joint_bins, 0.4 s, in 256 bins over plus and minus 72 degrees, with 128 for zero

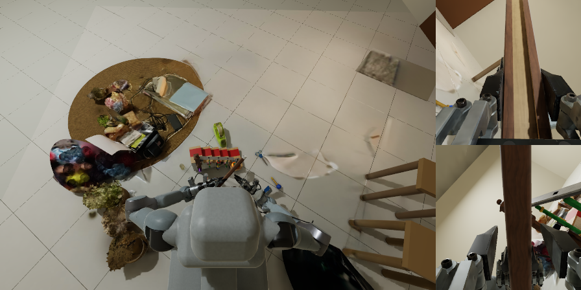R joints -75 43 -14 82 95 15 -69, 304 -110 318, 54 78 30, 58 -9 -81, 45. L joints 43 -49 53 -78 -99 -19 63, 296 -44 304, 28 -91 30, -58 8 81, 33. Camera 27 25 1453, 41 -1 -91, 0 -100 2

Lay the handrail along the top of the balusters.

132 130 127 134 125 126 139 116 128 128 128 128 128 128 128 0
